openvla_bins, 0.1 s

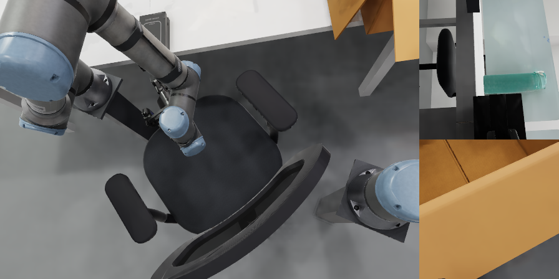R 556 -274 402, 38 -15 91, 89 34 -31, 88. L -192 -229 971, -47 -82 34, -21 -27 -94, 13. Camera 833, -21 -27 -94

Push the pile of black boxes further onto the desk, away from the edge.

128 128 128 128 128 128 255 128 123 129 128 128 128 40
